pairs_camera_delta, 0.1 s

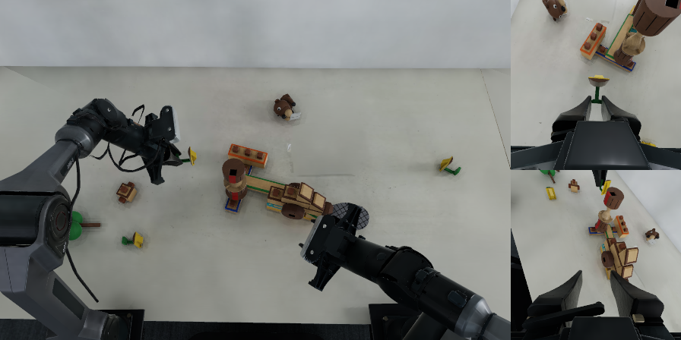R 111 129 709, -47 -10 88, 48 -86 16, 45. L -182 -28 827, 45 29 84, 19 89 -41, 15. Camera 849, 0 -42 -91

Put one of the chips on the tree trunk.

R: position x=+0 y=+0 z=+0 rotation rx=+0.1 ry=+0.1 rz=-0.1 | L: position x=+48 y=+33 z=-23 rotation rx=+0.9 ry=+12.3 rz=+11.8 grip=-15
